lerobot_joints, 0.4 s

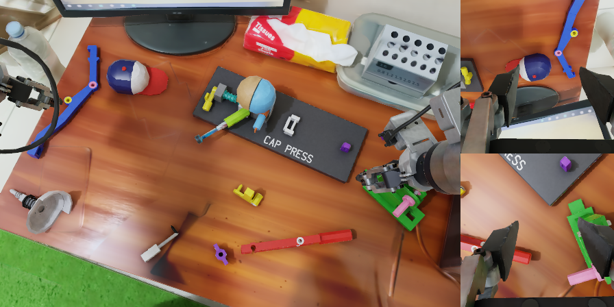R joints 61 49 -111 98 113 -42 -4, 499 -161 140, 14 27 -95, 64 -76 -12, 53. L joints 77 54 -16 -113 42 -26 -1, 431 387 207, 31 -4 -95, 11 99 -1, 55. Camera 240 4 842, 29 10 -95, 32 -95 0
{"right_j1.pos": 61.3, "right_j2.pos": 48.7, "right_j3.pos": -110.8, "right_j4.pos": 98.3, "right_j5.pos": 113.3, "right_j6.pos": -42.5, "right_j7.pos": -4.1, "right_grip.pos": 58, "left_j1.pos": 77.2, "left_j2.pos": 54.2, "left_j3.pos": -15.8, "left_j4.pos": -113.4, "left_j5.pos": 42.2, "left_j6.pos": -25.6, "left_j7.pos": -1.3, "left_grip.pos": 60}

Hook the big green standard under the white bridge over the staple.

{"right_j1.pos": 66.0, "right_j2.pos": 49.5, "right_j3.pos": -118.9, "right_j4.pos": 96.5, "right_j5.pos": 96.4, "right_j6.pos": -36.8, "right_j7.pos": -20.2, "right_grip.pos": 59, "left_j1.pos": 77.2, "left_j2.pos": 54.2, "left_j3.pos": -15.8, "left_j4.pos": -113.4, "left_j5.pos": 42.2, "left_j6.pos": -25.6, "left_j7.pos": -1.3, "left_grip.pos": 60}
